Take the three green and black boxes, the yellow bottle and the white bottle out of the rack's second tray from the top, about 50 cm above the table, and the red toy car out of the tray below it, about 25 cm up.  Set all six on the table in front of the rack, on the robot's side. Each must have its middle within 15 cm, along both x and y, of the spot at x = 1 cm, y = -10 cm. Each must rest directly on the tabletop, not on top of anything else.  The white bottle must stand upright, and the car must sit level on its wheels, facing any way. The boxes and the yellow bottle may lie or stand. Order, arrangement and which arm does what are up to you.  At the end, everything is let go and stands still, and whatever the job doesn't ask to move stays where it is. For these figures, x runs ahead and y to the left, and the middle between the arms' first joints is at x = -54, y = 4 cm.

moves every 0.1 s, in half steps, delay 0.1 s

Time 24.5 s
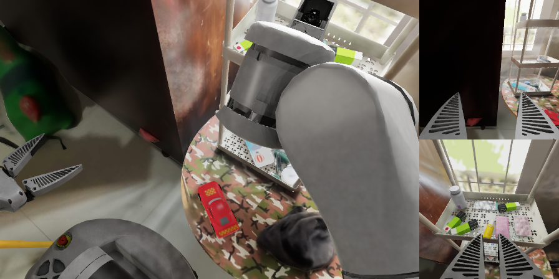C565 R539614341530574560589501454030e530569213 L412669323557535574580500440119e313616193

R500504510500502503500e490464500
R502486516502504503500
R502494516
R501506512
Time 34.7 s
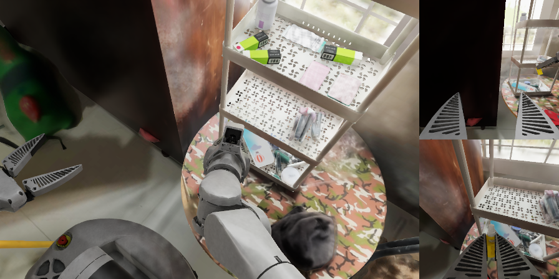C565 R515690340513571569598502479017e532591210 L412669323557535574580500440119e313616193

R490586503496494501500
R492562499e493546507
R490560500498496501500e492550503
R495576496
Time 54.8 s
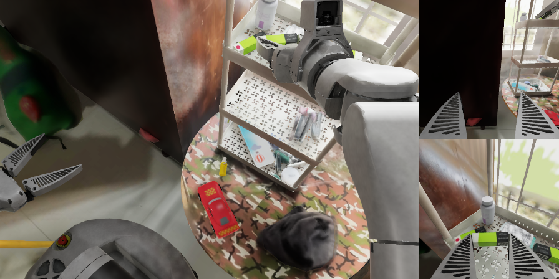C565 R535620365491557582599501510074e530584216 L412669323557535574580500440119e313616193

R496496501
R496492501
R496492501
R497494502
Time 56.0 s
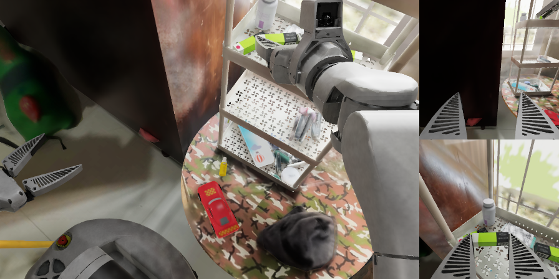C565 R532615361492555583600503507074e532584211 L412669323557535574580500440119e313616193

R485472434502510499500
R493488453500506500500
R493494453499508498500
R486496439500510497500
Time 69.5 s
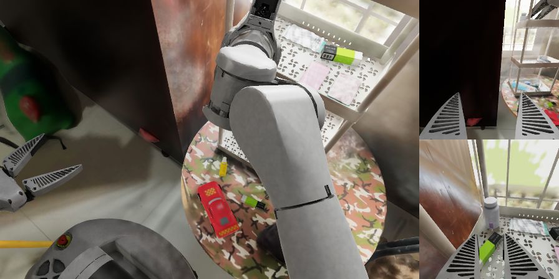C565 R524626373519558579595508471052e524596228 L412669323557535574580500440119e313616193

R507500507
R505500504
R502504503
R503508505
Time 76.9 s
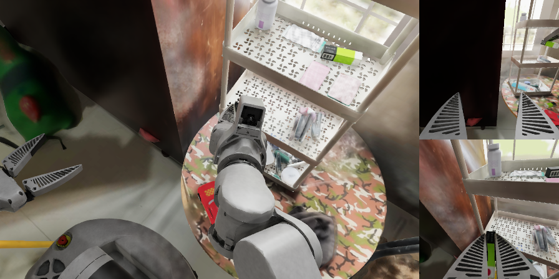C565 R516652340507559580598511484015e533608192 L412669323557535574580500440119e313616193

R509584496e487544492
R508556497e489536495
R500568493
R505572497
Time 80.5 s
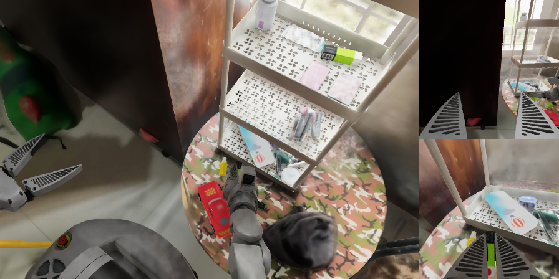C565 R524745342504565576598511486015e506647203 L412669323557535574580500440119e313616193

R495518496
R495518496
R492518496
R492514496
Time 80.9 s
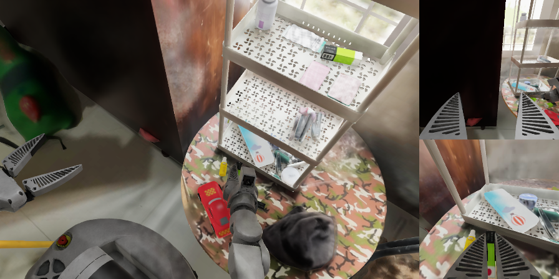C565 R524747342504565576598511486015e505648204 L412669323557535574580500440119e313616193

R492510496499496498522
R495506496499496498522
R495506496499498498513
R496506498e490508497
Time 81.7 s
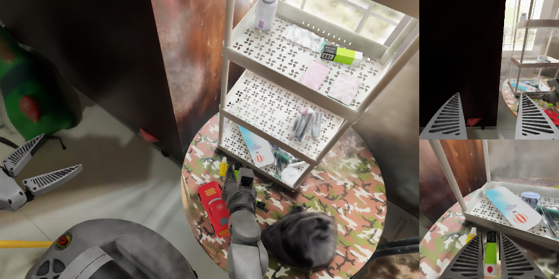C565 R523748341503565576599510487035e504649204 L412669323557535574580500440119e313616193

hold
hold
hold
hold
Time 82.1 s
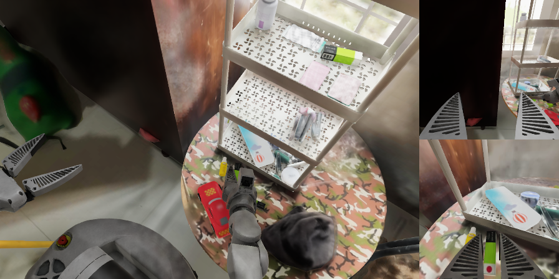C565 R524748341503565576599510487035e505648203 L412669323557535574580500440119e313616193

hold
R499478491
R499458481
R510430473502502499500
R512408469
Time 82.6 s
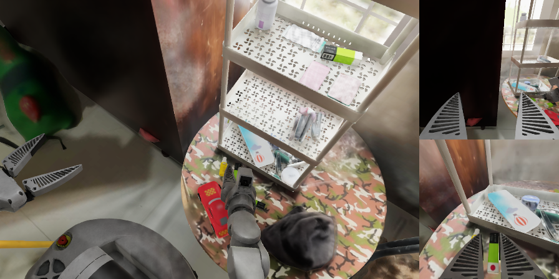C565 R522740339503564576599510488035e509646198 L412669323557535574580500440119e313616193

R516394471502506496507
R521384475502508496507e535468443
R518382480503506498510e528470450
R509398474502506496508
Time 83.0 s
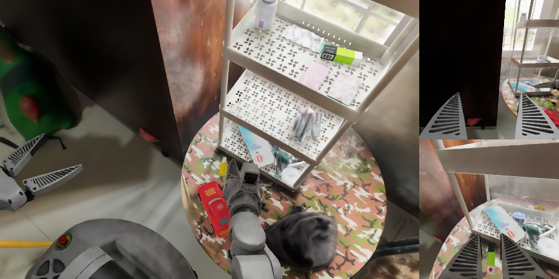C565 R525716335507562578598508485044e517639188 L412669323557535574580500440119e313616193

R511396477502508496511
R516386484504508495508
R518382487504508495511
R516380488505508497508
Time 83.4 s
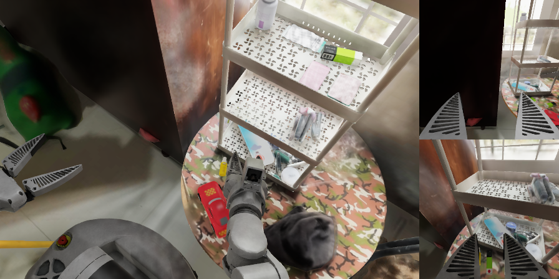C565 R526694332513560579598506479057e522632182 L412669323557535574580500440119e313616193

R517380490504506495511e515474490
R519382492504506495508e512478496
R507398485502506496511
R509394489504508495508
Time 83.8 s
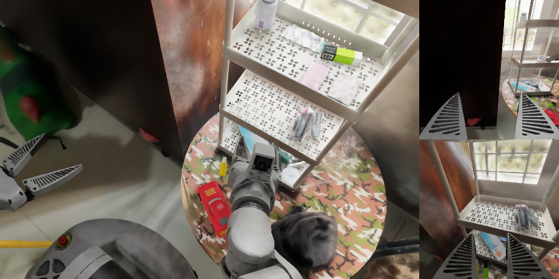C565 R529670330519557580597503475069e526626181 L412669323557535574580500440119e313616193

R515382494505508494510
R515380497504506495508
R517378500504506495511
R520374503507508495508
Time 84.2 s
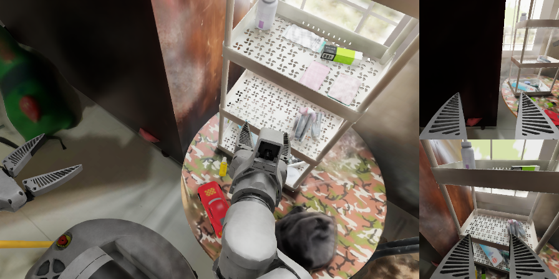C565 R533644329526554580595501469083e529619185 L412669323557535574580500440119e313616193

R520376508507508495512e512470541
R522376514505508494509e512468551
R524398523505508497513
R527408530505506497509
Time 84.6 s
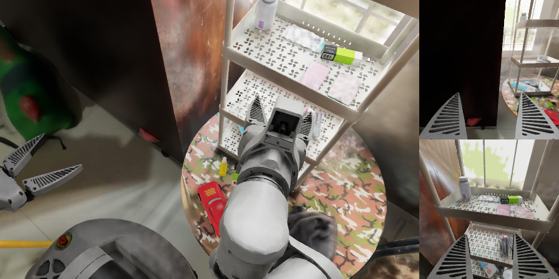C565 R537624331532550580593499464096e531613192 L412669323557535574580500440119e313616193

R530436538503506498512
R533452543504506499509
R538472549504506499508e501474536
R542484556504506499500e498476536
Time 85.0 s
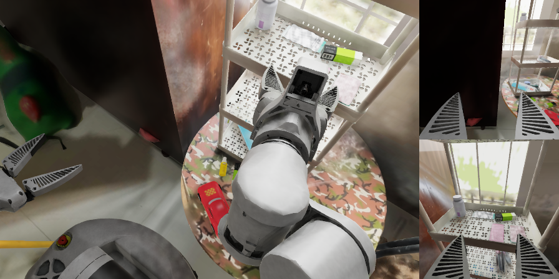C565 R544617339535549580592498460108e531609202 L412669323557535574580500440119e313616193

R542476551504506499500
R539492548504504502500
R541506547
R539514541501504502500
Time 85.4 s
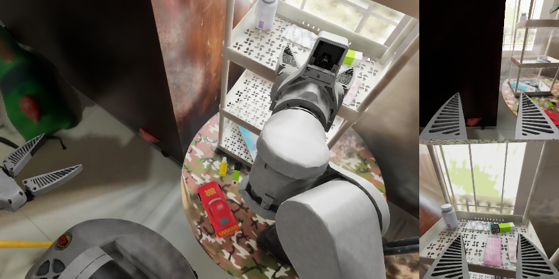C565 R553615349537547580591500458110e530607208 L412669323557535574580500440119e313616193

R530510535
R515504521
R515502514
R519506513
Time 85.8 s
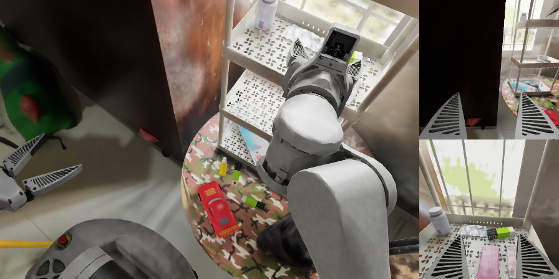C565 R558618354538547579590500456110e529607212 L412669323557535574580500440119e313616193

R519506513503502500500
R515504511
R511506509
R510508507
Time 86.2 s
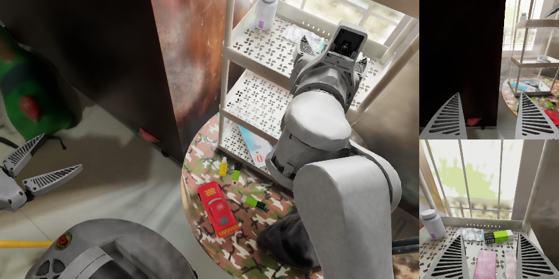C565 R561618356539546580590501456110e529607213 L412669323557535574580500440119e313616193

R509506506
R507504507
R507504507
R507502507
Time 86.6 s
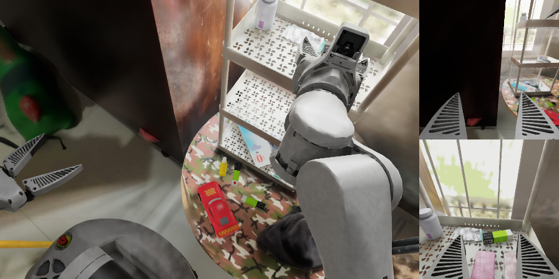C565 R562620357539547579590501456110e528608214 L412669323557535574580500440119e313616193

R506498505
R504496502
R503496500
hold
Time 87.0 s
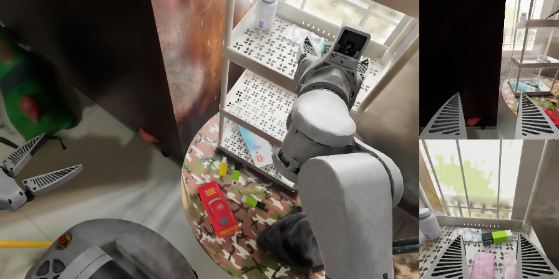C565 R563620358539546580590501456110e528608214 L412669323557535574580500440119e313616193

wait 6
R515514507501500502495
R529526513501502502495
R529532513500502500494
R518532514
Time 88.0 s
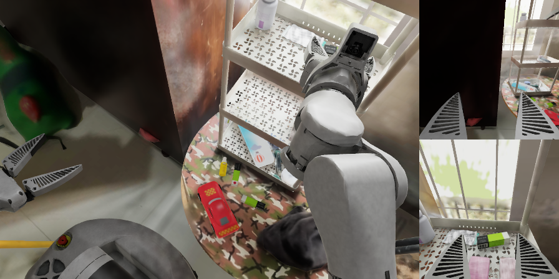C565 R568623360540546580589501455104e528608215 L412669323557535574580500440119e313616193

R512528513
R508524514
R500516510501500502495
R496510505501500502495
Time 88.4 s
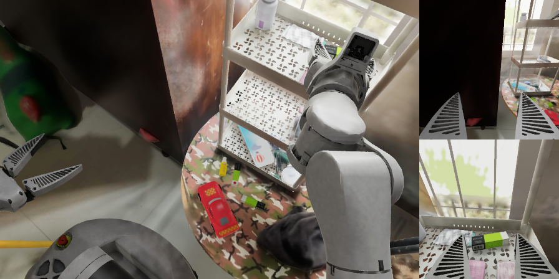C565 R570626362540545580589501455100e527609216 L412669323557535574580500440119e313616193

R498506501498500501494
R498504501498500501494
R496504501500500500494
R496504501500500500494
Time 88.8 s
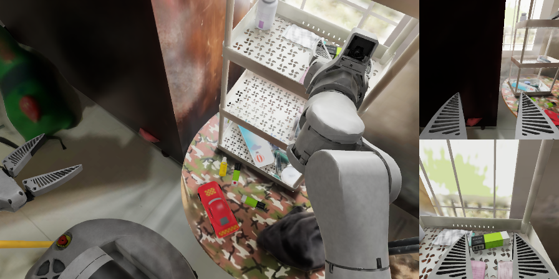C565 R569627363539546580589502455089e527609216 L412669323557535574580500440119e313616193

R499504498500500500494
R502502499500500500494
R502502499500500500494
R502500499500500500494
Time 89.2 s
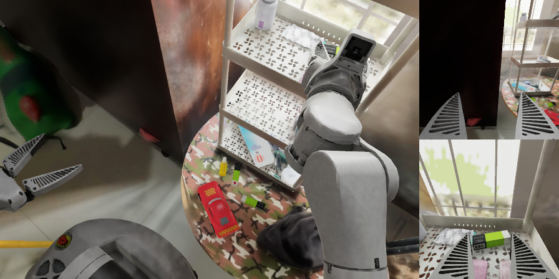C565 R569627362539546580589502455080e527610216 L412669323557535574580500440119e313616193

R500500500500500500494
R500500500500500500494
R500500500500500500494
R500500500500500500494
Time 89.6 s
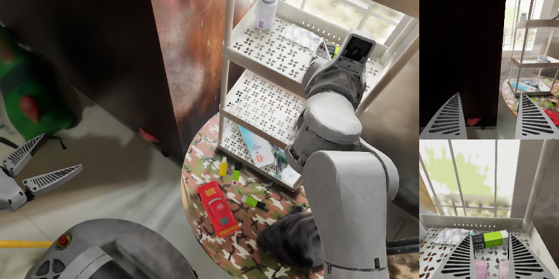C565 R569627362539546580589502455072e527610216 L412669323557535574580500440119e313616193

R500500500500500500494
R500500500500500500495
R500500500500500500495
R500490500500500500507
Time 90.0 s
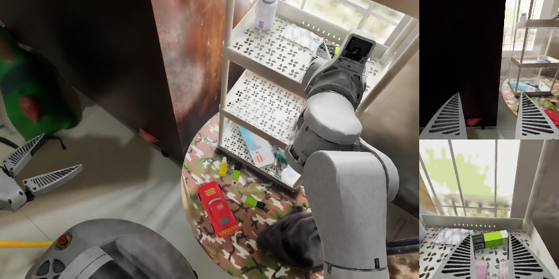C565 R569627362539546580589502455072e527609216 L412669323557535574580500440119e313616193

R500480500
R500472500
R496470501
R487470499
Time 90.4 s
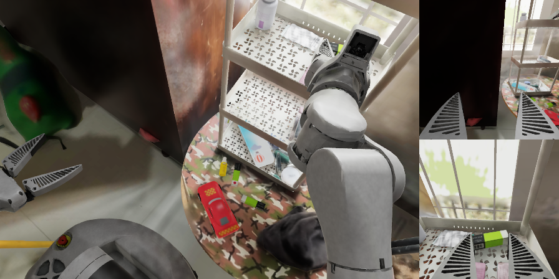C565 R570623362540546580589501455072e527608217 L412669323557535574580500440119e313616193

R482470498
R486480500
R491490501
R494494502
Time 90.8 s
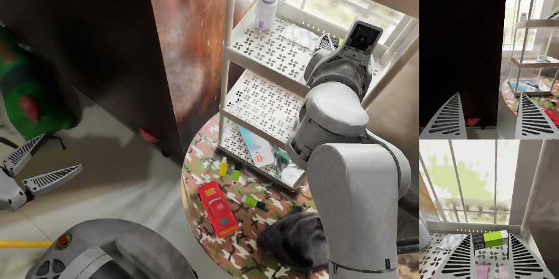C565 R569621362540546580589501455072e527607217 L412669323557535574580500440119e313616193

R494494502
R494496502
R494496502
R498496501
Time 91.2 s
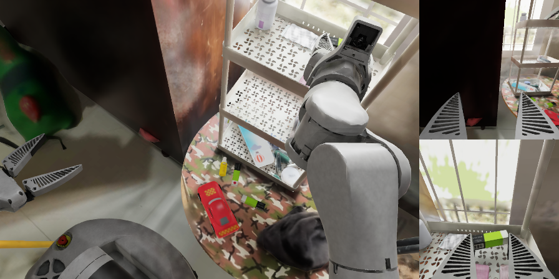C565 R568620362540546580589501455072e527607217 L412669323557535574580500440119e313616193

R498498501
hold
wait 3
R484492484500500497500
R469486471500498497500
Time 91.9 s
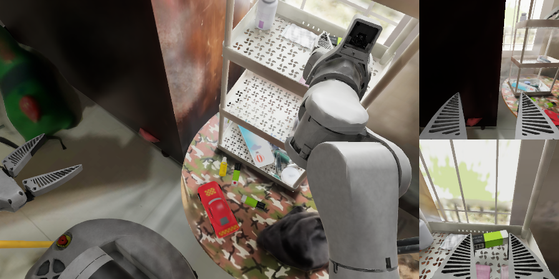C565 R566618361540545580589501455072e528607215 L412669323557535574580500440119e313616193

R461488456502496499500
R462488446502496499500
R464490447500496497500
R468492444
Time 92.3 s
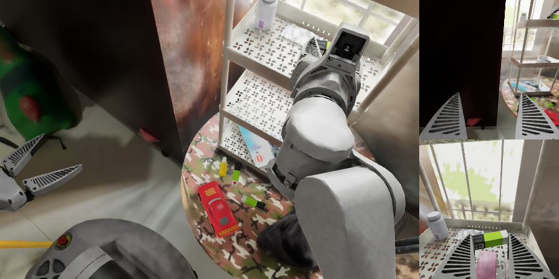C565 R556614351537543582591501458072e531608206 L412669323557535574580500440119e313616193

R468492439502496499500
R469492436503496498500
R484500457e504508458
R481508457500498500500
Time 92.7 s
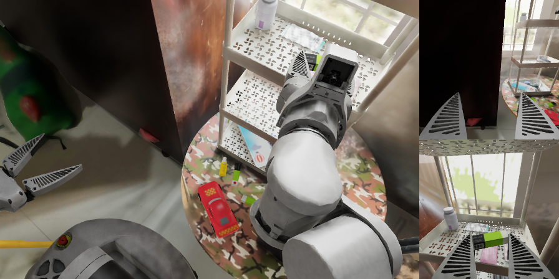C565 R551611342536541584592500460072e532608196 L412669323557535574580500440119e313616193

R470512445
R477512448499498498500
R483520456
R480528455502498499500
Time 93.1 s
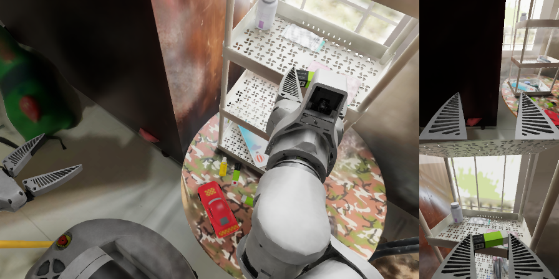C565 R546612332535541584593500462072e533608186 L412669323557535574580500440119e313616193

R481542460
R487554465
R491564474
R492572479
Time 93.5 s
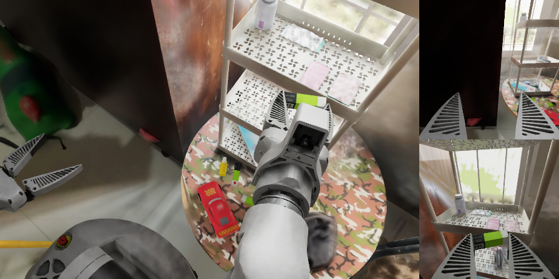C565 R542622325534540585593500463072e531611175 L412669323557535574580500440119e313616193

R492572481e483532470
R495576486e482540478
R491592491495500503500
R490590493
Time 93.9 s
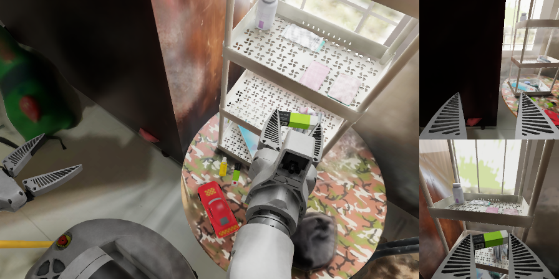C565 R541634323534541585593500463072e529615171 L412669323557535574580500440119e313616193

R495554496
R496556498
R500566500e479544491
R496582498e474554491
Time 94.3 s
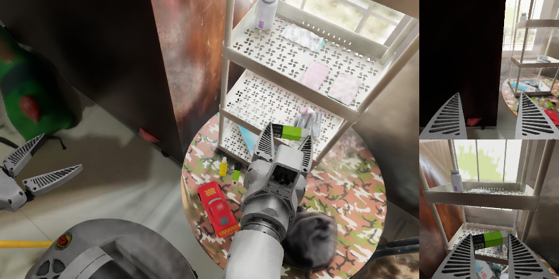C565 R541644323535540585593500462072e526620168 L412669323557535574580500440119e313616193

R492568496
R493562497
R500566503500500503500
R496582501
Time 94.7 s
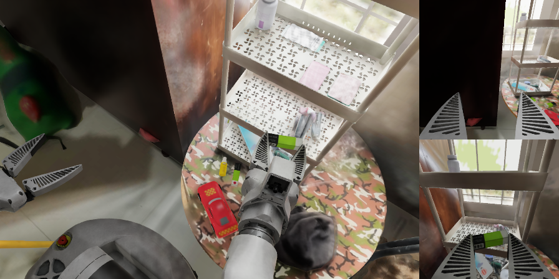C565 R541658323534542584593501463072e522628167 L412669323557535574580500440119e313616193

R496550501e479534498
R496552501e477538499
R496574501
R493586500
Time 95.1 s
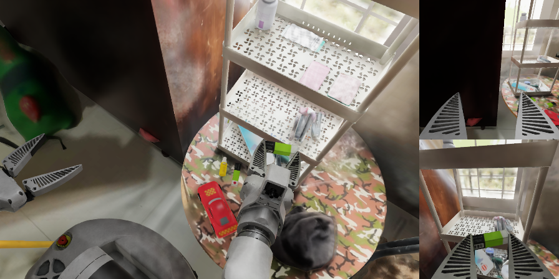C565 R541670323534542584593501462072e518634167 L412669323557535574580500440119e313616193

R496552501
R497552502498500501500
R498564504
R495578503
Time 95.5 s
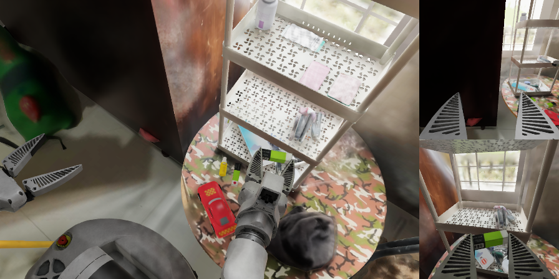C565 R541682324534543584593501462072e515638167 L412669323557535574580500440119e313616193

R496550501
R496550501
R497564502498498501500
R494580502e465538510
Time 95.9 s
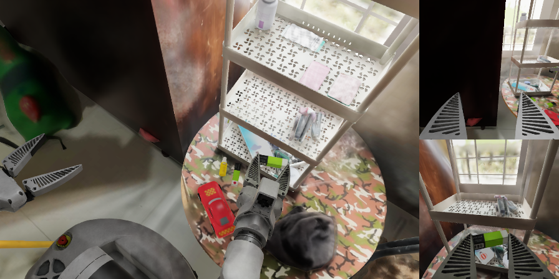C565 R541693324533544583593501462072e511643168 L412669323557535574580500440119e313616193

R497548502e471530508
R491556501
R495566503
R494578502498500501500
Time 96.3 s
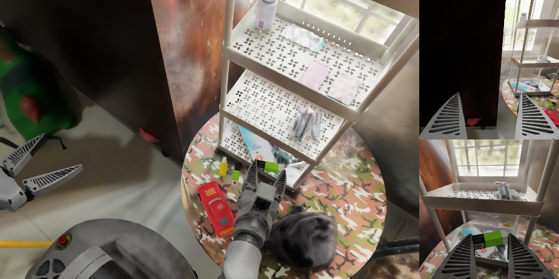C565 R541705325533544583593501463072e506648170 L412669323557535574580500440119e313616193

R494550502
R495548503
R495562503
R493574505
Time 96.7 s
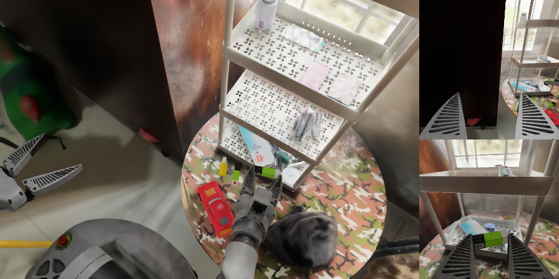C565 R541717325533545583593501462072e502652173 L412669323557535574580500440119e313616193

R493546505
R493546505
R496560505500498500500
R493574505
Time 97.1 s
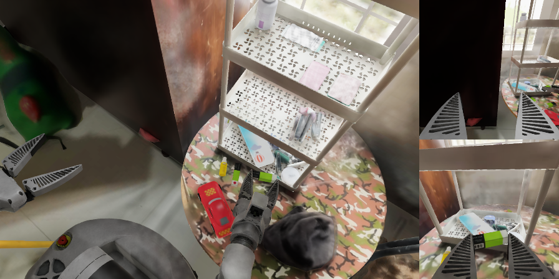C565 R541731325533546583592502462072e496657178 L412669323557535574580500440119e313616193

R496542508e467520523
R495538506e469518522
R491550501
R490552500
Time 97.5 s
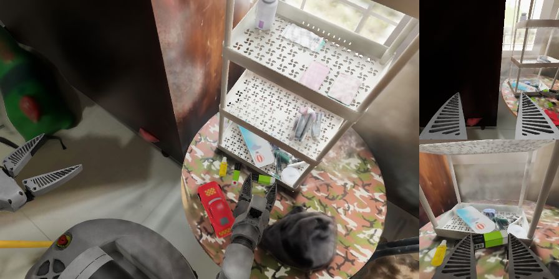C565 R542740326533546582592502462071e492660182 L412669323557535574580500440119e313616193

R493534505
R493526505
R492520506
R492516506
